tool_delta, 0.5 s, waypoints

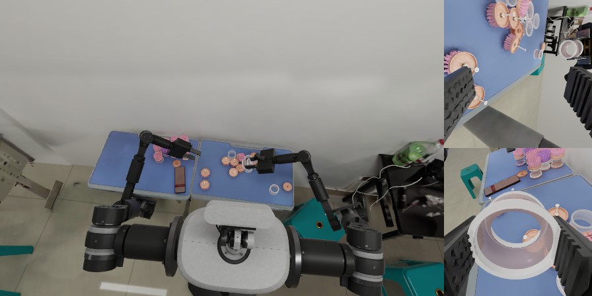R 159 1118 553, -88 47 10, 25 26 93, 47. L -127 1121 601, 84 53 -10, 52 -85 -5, 66. Camera 1301, 1 87 50, 100 -1 0

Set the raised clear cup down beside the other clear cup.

R427521426465433538496 L516432439579500502499
